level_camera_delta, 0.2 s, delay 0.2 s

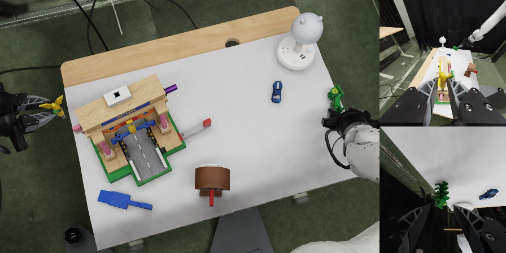R 431 1124 435, 7 71 70, -100 3 7, 49. L -288 833 319, 74 56 38, 45 1 -89, 15. Camera 1230, 0 95 32, 100 0 0

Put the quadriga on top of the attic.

R499509508502499500476 L500500500500500500485
